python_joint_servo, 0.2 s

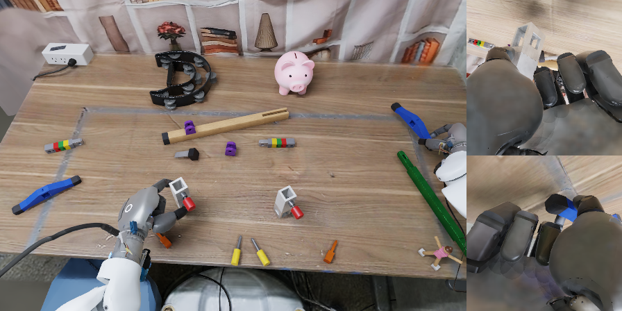R joints -37 -57 -30 -82 15 -39 -14, 647 -532 49, 46 20 -87, -41 91 -1, 18, tips -34 -151 232, -35 -178 232, -9 -140 134, 11 -142 126, 27 -153 114. L joints 75 56 34 -138 2 45 39, 428 134 82, 42 -56 -71, 81 59 1, 31, tips -40 149 227, -40 189 228, -13 148 138, 9 151 137, 24 157 119. Camera 111 -3 786, 53 2 -85, 3 -100 0
right.servo_j([-0.652, -0.996, -0.524, -1.438, 0.270, -0.686, -0.248])
right.gripper.move(0.018)
right.move_thumb(-0.034, -0.151, 0.232)
right.move_index(-0.035, -0.178, 0.232)
right.move_middle(-0.009, -0.140, 0.134)
right.move_ring(0.011, -0.142, 0.126)
right.move_little(0.027, -0.153, 0.114)
left.servo_j([1.315, 0.973, 0.590, -2.410, 0.029, 0.789, 0.679])
left.gripper.move(0.031)
left.move_thumb(-0.040, 0.149, 0.227)
left.move_index(-0.040, 0.189, 0.228)
left.move_middle(-0.013, 0.148, 0.138)
left.move_ring(0.009, 0.151, 0.137)
left.move_little(0.024, 0.157, 0.119)

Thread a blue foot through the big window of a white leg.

right.servo_j([-0.659, -1.012, -0.512, -1.470, 0.280, -0.706, -0.240])
right.gripper.move(0.000)
left.servo_j([1.319, 0.982, 0.571, -2.442, 0.018, 0.811, 0.672])
left.gripper.move(0.000)
